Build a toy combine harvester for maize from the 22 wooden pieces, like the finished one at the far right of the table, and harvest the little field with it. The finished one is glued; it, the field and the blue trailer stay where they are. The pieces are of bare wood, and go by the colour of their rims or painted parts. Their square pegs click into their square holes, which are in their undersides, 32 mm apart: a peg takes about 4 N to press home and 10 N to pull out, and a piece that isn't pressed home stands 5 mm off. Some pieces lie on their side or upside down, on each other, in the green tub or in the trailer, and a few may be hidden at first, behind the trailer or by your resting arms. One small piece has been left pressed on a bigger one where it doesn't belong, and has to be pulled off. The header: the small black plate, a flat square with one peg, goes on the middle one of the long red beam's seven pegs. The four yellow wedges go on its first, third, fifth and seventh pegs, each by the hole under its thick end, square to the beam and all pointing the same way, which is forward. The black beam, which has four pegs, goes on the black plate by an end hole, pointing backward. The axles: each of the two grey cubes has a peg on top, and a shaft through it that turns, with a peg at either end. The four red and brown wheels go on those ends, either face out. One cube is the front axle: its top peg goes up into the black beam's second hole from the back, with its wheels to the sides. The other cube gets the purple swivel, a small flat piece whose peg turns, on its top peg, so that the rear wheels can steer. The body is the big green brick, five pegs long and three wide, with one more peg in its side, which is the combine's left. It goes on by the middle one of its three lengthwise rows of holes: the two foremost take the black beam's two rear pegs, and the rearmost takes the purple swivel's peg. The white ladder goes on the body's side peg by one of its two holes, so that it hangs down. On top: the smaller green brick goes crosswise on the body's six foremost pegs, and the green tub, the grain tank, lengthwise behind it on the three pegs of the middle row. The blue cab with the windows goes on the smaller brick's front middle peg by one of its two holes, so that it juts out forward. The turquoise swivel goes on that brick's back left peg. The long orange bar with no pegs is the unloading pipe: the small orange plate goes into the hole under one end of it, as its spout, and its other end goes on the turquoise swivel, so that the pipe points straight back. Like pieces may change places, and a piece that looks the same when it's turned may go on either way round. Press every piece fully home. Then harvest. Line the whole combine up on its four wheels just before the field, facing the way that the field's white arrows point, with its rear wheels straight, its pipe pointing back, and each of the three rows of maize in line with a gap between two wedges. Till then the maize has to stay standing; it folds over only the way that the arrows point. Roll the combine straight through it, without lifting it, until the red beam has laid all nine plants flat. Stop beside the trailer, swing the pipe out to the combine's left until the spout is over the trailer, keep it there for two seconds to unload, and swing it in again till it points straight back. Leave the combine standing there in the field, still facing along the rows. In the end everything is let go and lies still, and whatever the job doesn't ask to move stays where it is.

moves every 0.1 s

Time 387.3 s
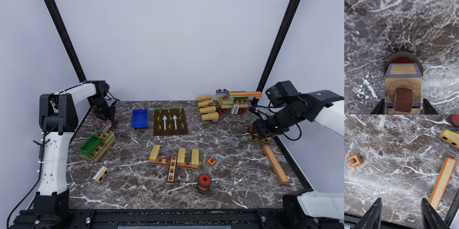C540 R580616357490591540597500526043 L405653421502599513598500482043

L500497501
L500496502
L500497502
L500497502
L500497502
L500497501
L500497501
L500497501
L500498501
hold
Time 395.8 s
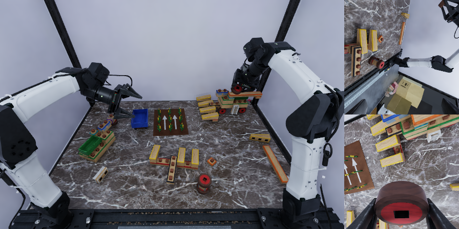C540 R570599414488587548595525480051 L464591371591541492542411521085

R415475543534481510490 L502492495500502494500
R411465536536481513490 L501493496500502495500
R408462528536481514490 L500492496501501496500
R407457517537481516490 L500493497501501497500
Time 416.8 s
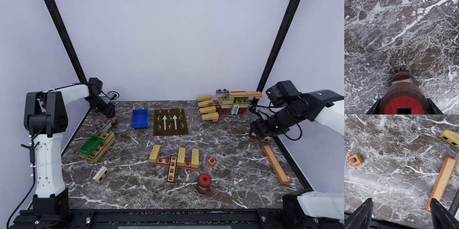C540 R580615356489591539596500527063 L406647428514592537594500465051

L500544471482501501490
L501533478486499501490
L501523486491499501490
L499512494495499500490
L500503500499499500490
L500503499
L500504499
L500504499
L500504499
L500504499
L500504499
L499504499
L500504499
L500504499498499500514
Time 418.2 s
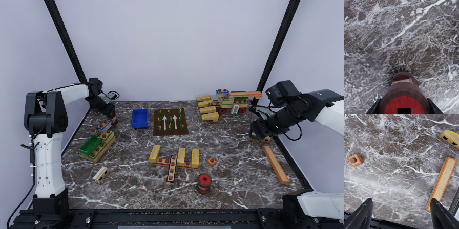C540 R580615356489591539596500527063 L406647428514592537593500464051

L500504499499499500514
L500503499499499500513
hold
L501495501
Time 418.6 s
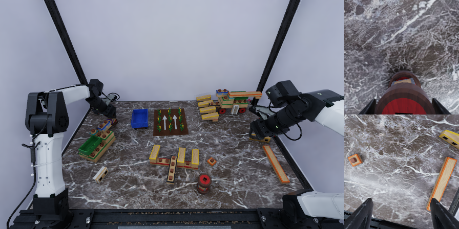C540 R580615356489591539596500527063 L406650427513593535594500465063

L501494501
L501495501
L501495501
L501495501
L501495501
L501495501
L501495501
L501495501
L501495501
L501495501
L501495501
L501495501
L501496501
L501496501
L501496501
L501496501
L501496501
L501496501
L501496501
L500497501
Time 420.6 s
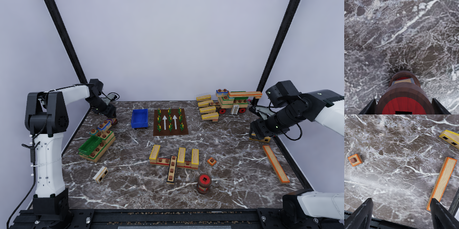C540 R580615356489591539596500527063 L406649427513592536594500465063

L500498500
hold
hold
hold
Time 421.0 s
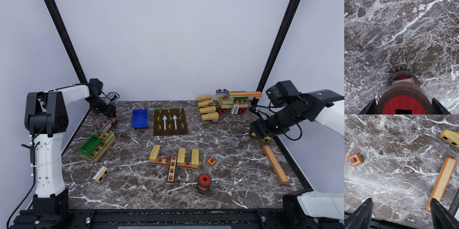C540 R580615356489591539596500527063 L406648427513592536594500465063

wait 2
L500497501494501498500
L499494502489501496500
L499496502490501496500
L498518493488500497500
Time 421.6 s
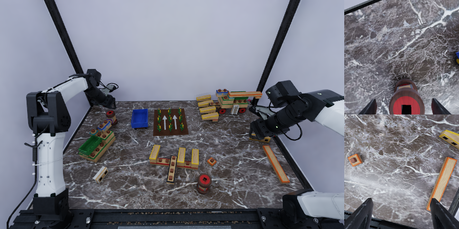C540 R580615356489591539596500527063 L407637433516590540593499464063

L498538480484500499500
L497539483486500499500
L496536488489500500500
L496532491491500500500
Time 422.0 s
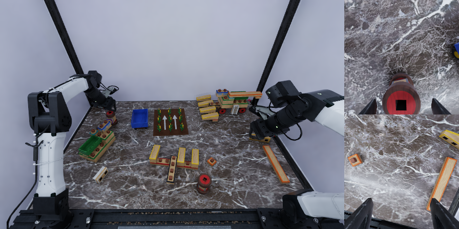C540 R580615356489591539596500527063 L408640430517593533593496464063

L496529492492500500500
L496521493494500500500
L497510496497500500500
hold
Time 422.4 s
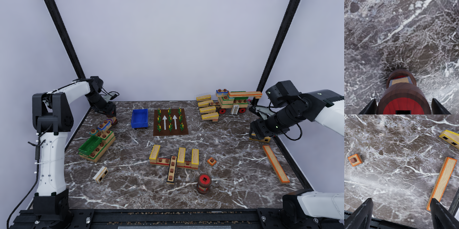C540 R580615356489591539596500527063 L406647428517595527593493465063

L501497501
L501497501
L501497501
L501497501
L501497501
L501497501
L501496502
L500496502
L500496502
L500496502
L500496502
L500496502
L500496502
L500496501
L500496501
L500496501501500500460
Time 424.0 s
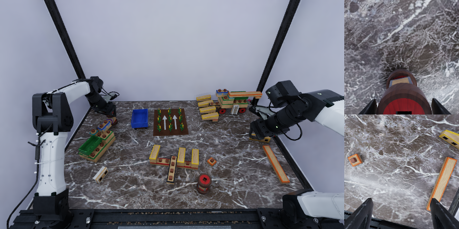C540 R580615356489591539596500527063 L406648428517595527593493465063

L500497501500500500460
L500497501500500500460
L500497501500500500460
L500496501500500500460
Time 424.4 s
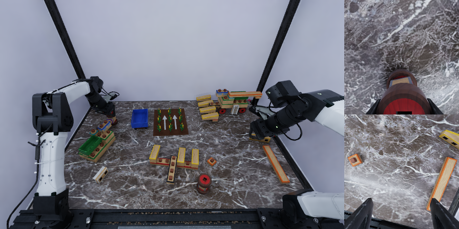C540 R580615356489591539596500527063 L406648428517595527593493465051

L500496501
L500497500
hold
hold
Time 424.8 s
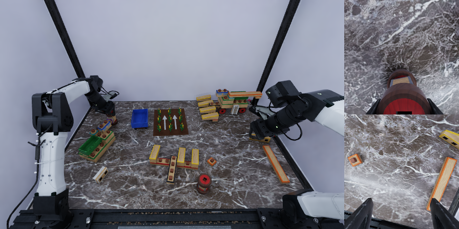C540 R580615356489591539596500527063 L406647428517595527593493465051

hold
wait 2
L500493500
L500484500
L500485501
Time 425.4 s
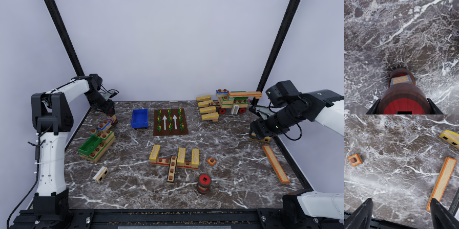C540 R580615356489591539596500527063 L406643428517594528593494465051

L500493499
L501507495502500502490
L502513494505500504490
L501512495508500505490
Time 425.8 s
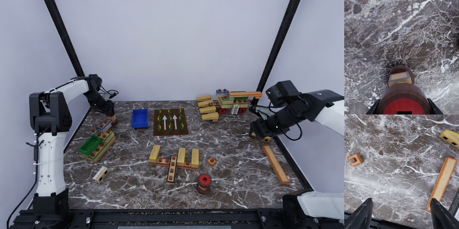C540 R580615356489591539596500527063 L406645426517595527593493465051

L500501504510500504490
L501495511510500504490
L501497510507500503490
L500501506504500503490
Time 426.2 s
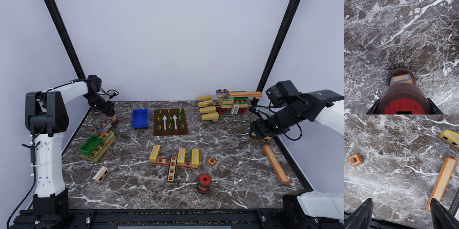C540 R580615356489591539596500527063 L406644427516593534593497464051

L500502502502500502490
L500503501502500502490
L500503501
hold
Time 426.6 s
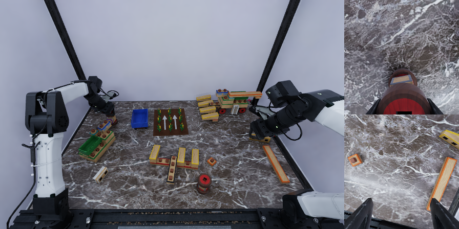C540 R580615356489591539596500527063 L406646427515593534593498464051

L501498502
L500495502
L500496501
hold
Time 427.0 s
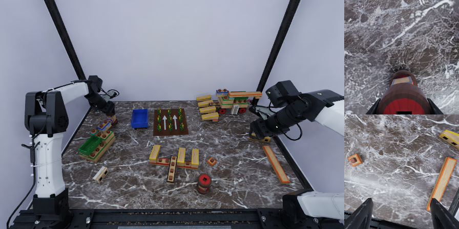C540 R580615356489591539596500527063 L406644428514592536593500464051

hold
L500503498
L500503498
L500503499
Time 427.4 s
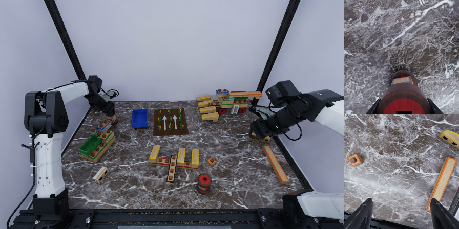C540 R580615356489591539596500527063 L406644428514592536593500464051

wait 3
L499503500
L499504500
L498505500
L498506500
L498506500
L498506500
L498505501
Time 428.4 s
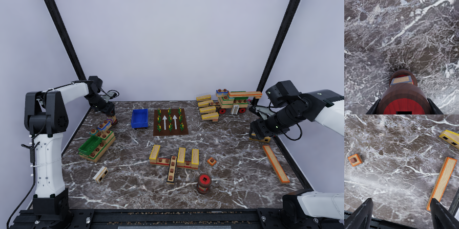C540 R580615356489591539596500527063 L406645427514592536593500464051

L498504501
L498504501
L498504501
L498504501
L499503501
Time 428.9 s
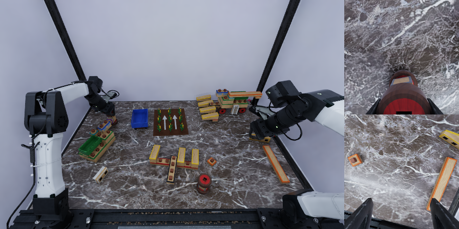C540 R580615356489591539596500527063 L406645427514592536593500464051

L499503500
L500503500
L500503500
L500503500
L500503500
L500503500
L500503500
L501503500
L501503500
L500503500
L501502500
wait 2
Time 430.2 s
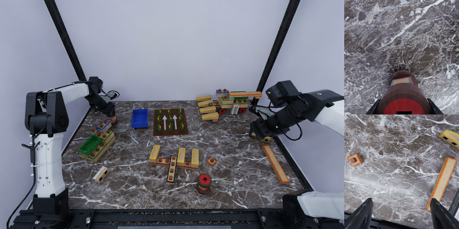C540 R580615356489591539596500527063 L406646427514592536593500464051

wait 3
L500502500
L500505500
L500505500
L500505500
L500505499
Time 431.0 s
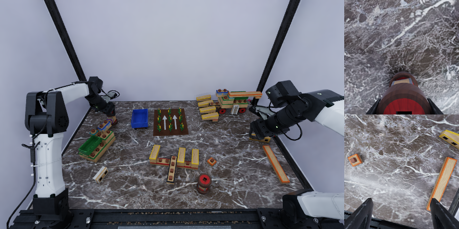C540 R580615356489591539596500527063 L407646428514592536593500464051

L500505498
L500505498
L500505498
L500504498
L500504498
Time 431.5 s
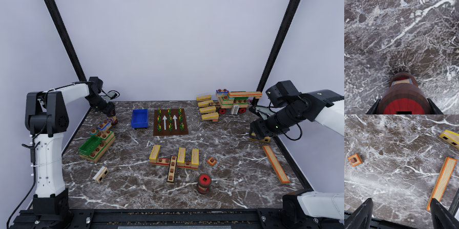C540 R580615356489591539596500527063 L407646428514592537593500464051

L500504497
L499504497
L500494499
L500484500
L500484500
L500484501
L499491499
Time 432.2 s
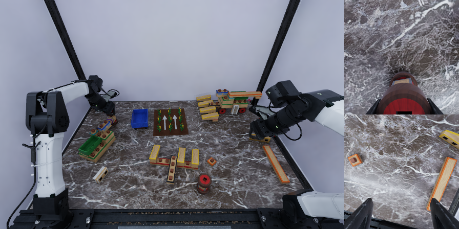C540 R580615356489591539596500527063 L407645428514592536593500464051

L499496498
L499498499499500501490
L499499499
L499500499
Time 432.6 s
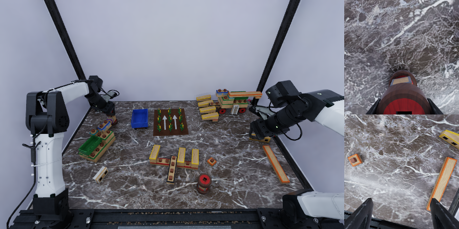C540 R580615356489591539596500527063 L407645428514593535593499464051

hold
hold
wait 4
L499499501
L498498501
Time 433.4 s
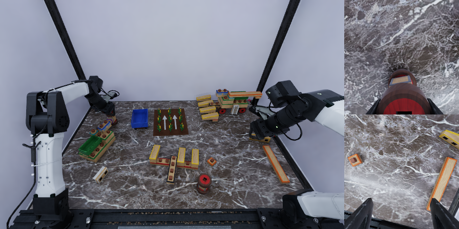C540 R580615356489591539596500527063 L407645427514593534593499464051

L498498502
L499497502
L500497502
L500499501
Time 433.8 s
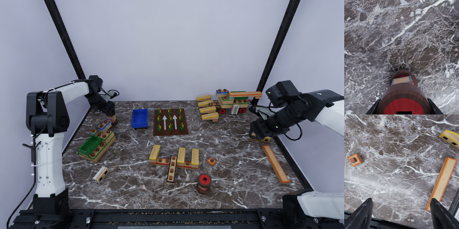C540 R580615356489591539596500527063 L406645428514593534593500464051

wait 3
L500502499
L500503499
L500504499501501500490
L500505499
L501505499
L501505499
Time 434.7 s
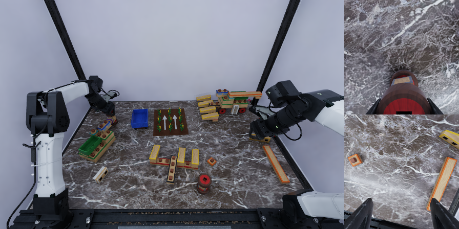C540 R580615356489591539596500527063 L406645428514593534593500463051

L501503499
L500503499
L500503499
L501503499
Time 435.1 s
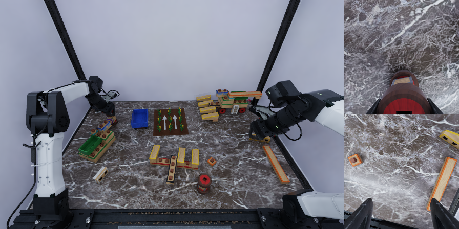C540 R580615356489591539596500527063 L406646428514593534593500463051

L501502499
hold
L500497499
L500496500
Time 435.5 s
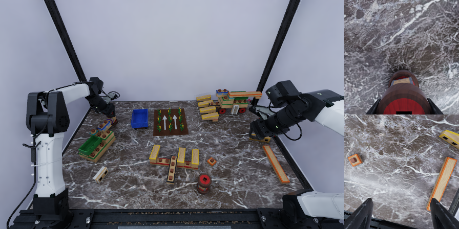C540 R580615356489591539596500527063 L406647427514593534593500463051

L500495500
L501495500
L501495500
L501495500
L500495500
L500495500
L500495500
L501495500
L501496500
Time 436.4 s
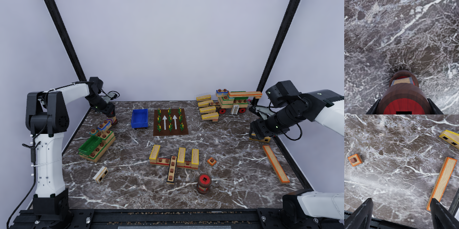C540 R580615356489591539596500527063 L406647428514593535593500463051

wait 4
L500503499
L500505499
L500505499
L500504500
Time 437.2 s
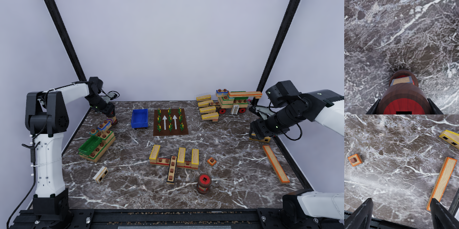C540 R580615356489591539596500527063 L406646427514593535593500463051

L500503501
L500503501
L500503501
L500503501
L500503501
L500503501
L500503501
L500503500
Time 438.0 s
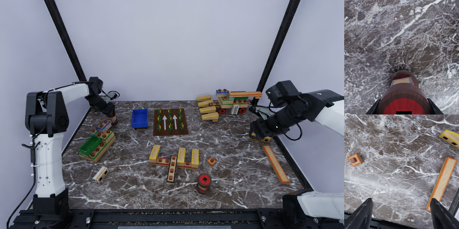C540 R580615356489591539596500527063 L406647427514593535593500463051

L500502500
L500502500
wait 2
L500503500
L500505500
L500506500
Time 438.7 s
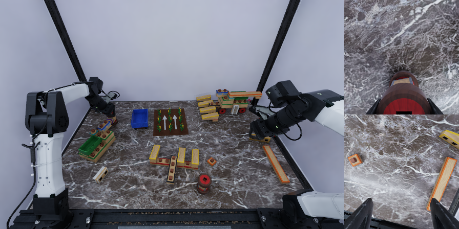C540 R580615356489591539596500527063 L406647428514592536593500463051

L500505499
L500504499
L500504500
L500503500
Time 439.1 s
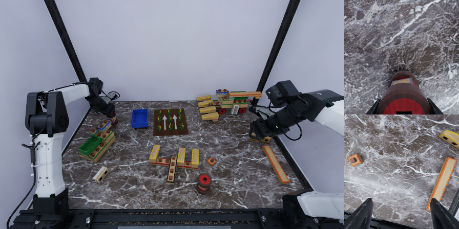C540 R580615356489591539596500527063 L406647428514592536593500463051

L500503500
L500503500
L500503500
L500503499
L500503499
L500503499
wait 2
L500502500
L500503500
L500504500
L500505500
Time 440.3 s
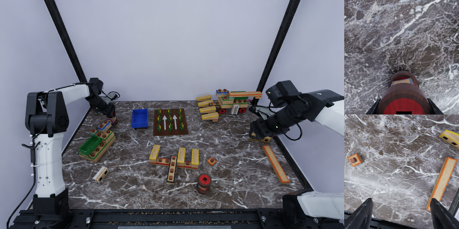C540 R580615356489591539596500527063 L406648428514592536593500463051

L500511496497500499490
L500516491494500499490
L499521488492500500490
L500526484490500500490
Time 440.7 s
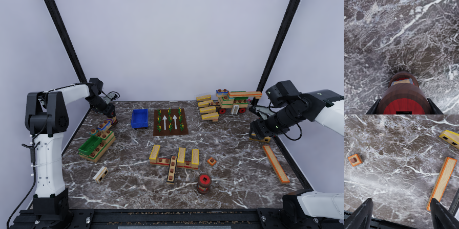C540 R580615356489591539596500527063 L406648428514592536593500463051

L499532480488500500490
L499537476486500500490
L499541473484500500490
L499546469481500501490
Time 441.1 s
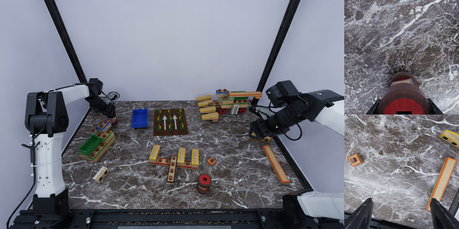C540 R580615356489591539596500527063 L406648428515592536593499463051

L500546469481496501490
L501546469482493501490
L499545471482500501490
L495546470482507502490
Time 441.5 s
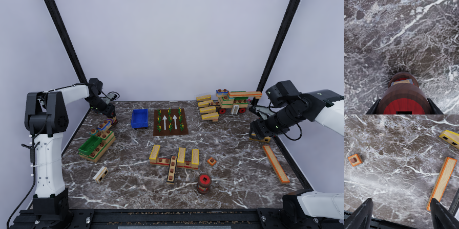C540 R580615356489591539596500527063 L406648428515592536593499464051

L496545471482504502490
L499545471482500502490
L499534478486498501490
L499524486490498501490
L498514493495498501490
L499504500499498501490
L499505499498498501490
L498505499498498501490
L498505499498498501490
L498505499498498501490
L499505499498498501490
L499505499498498501490
L498505499498498501490
L498505499498498501490
L498505499498498501490
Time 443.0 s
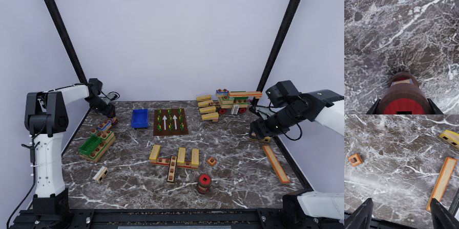C540 R580615356489591539596500527063 L406648428516592536592499462051

L498505499498498501490
L498505499
L498505499
L498505499
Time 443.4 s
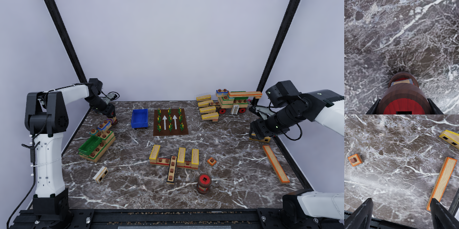C540 R580615356489591539596500527063 L406648428516592536593499463051

L499505498
L499504498
L499505498
L499504499499500501514
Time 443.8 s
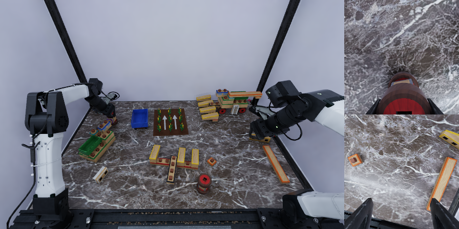C540 R580615356489591539596500527063 L406648428516592536593498463051

L498504498499500501514
L499504498499500501513
L501498499
L502489501
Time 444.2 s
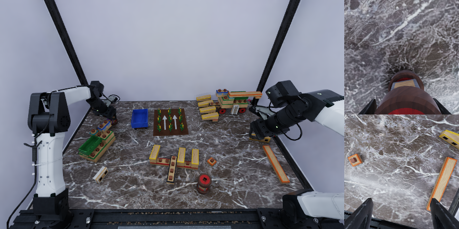C540 R580615356489591539596500527063 L405653427513594533593500464063

L502488501503501499500
L502488501503501499500
L502488501503501499500
L502487502503501499500
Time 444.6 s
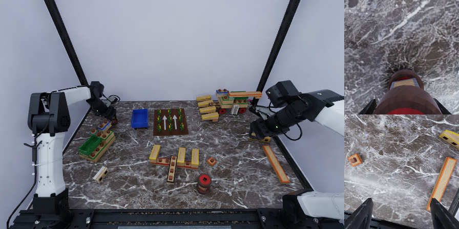C540 R580615356489591539596500527063 L405653427513594532593499464063

L502487503503501499500
L502488503503501499500
L502492502
L502496501
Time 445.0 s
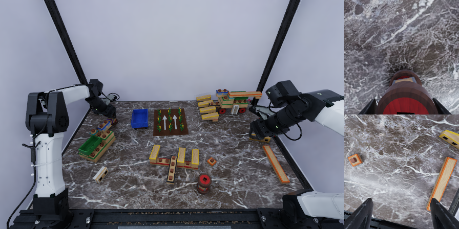C540 R580615356489591539596500527063 L405650427514593535593500464063

hold
hold
hold
hold
L500496502496500497500
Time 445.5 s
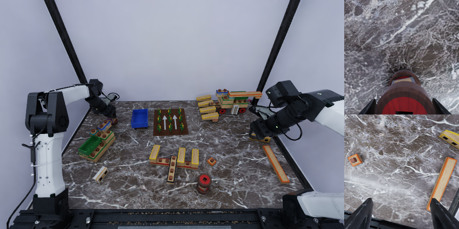C540 R580615356489591539596500527063 L406649427514593535593499463063

L501490503493500493500
L501491503493500494500
L501506499492500495500
L498524489489499498500
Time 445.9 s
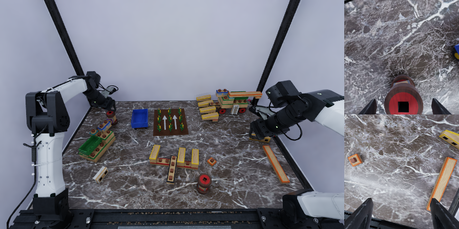C540 R580615356489591539596500527063 L407640430519591536592495462063

L498529490490499499500
L497524494492499499500
L497521497494499499500
L497519497495499499500
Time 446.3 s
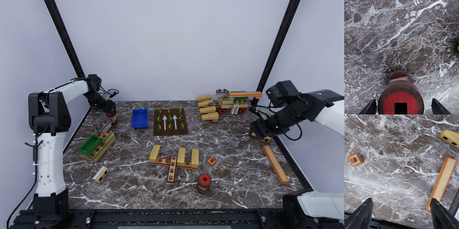C540 R580615356489591539596500527063 L407645428520593530592492463063

L498511499497499500500
hold
L501497501
L501496502
L501497502
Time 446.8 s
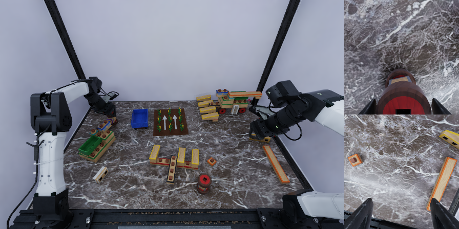C540 R580615356489591539596500527063 L406647428520594528593491463063

L501497502
L500498501
hold
hold
L500499500500500500460
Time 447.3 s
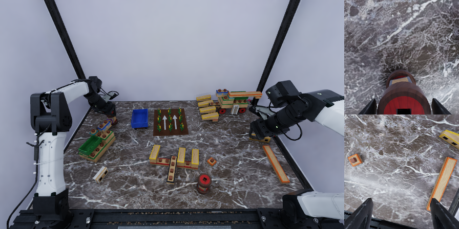C540 R580615356489591539596500527063 L406647428520594528593491463063

L500499500500500500460
L500499500500500500460
L500500500500500500460
L500500500500500500460
